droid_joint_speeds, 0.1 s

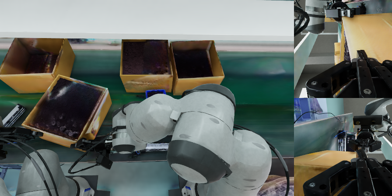R joints 49 22 13 -138 147 120 -78, 189 304 142, -3 99 -17, 7 17 98, 0. L joints 99 36 -35 -126 -20 82 64, 245 467 151, 5 -99 -10, -2 10 -99, 0. Camera -8 -11 942, 50 -4 -87, -2 -100 3

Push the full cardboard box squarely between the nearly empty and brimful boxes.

[-0.17, 0.02, 0.15, 0.00, -0.03, 0.00, -0.05, 1.00, -0.02, -0.03, 0.00, 0.00, -0.01, 0.01, 0.01, 1.00]
